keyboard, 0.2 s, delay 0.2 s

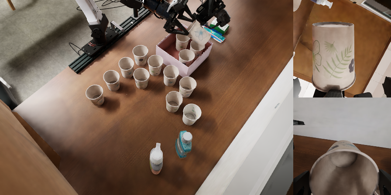R 164 606 618, 84 29 -45, -47 -2 -88, 71. L 221 613 654, -43 1 -90, 40 -89 -20, 91. Camera 871, 0 89 46, 100 0 0

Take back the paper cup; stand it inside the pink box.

R> a3 f6 w5 i1 q2 j6 x6 L> d24 r4 w18 q4
